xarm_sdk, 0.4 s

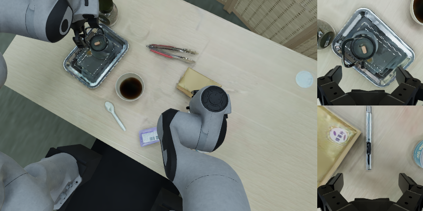R 454 -123 94, 0 -1 -100, -84 -54 0, 85. L 513 358 207, -1 0 -100, -87 -50 0, 85. Camera 312 -34 1001, 11 5 -99, 45 -89 0
right.set_servo_cartesian([454.3, -122.6, 93.5, 179.9, -0.4, -57.3])
right.set_gripper_position(847)
left.set_servo_cartesian([513.3, 358.2, 207.5, 179.8, 0.3, -60.0])
left.set_gripper_position(847)

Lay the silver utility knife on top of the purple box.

right.set_servo_cartesian([458.4, -123.1, 84.5, 179.7, 0.2, -56.8])
right.set_gripper_position(848)
left.set_servo_cartesian([513.4, 358.0, 207.5, 179.7, 0.3, -60.0])
left.set_gripper_position(848)
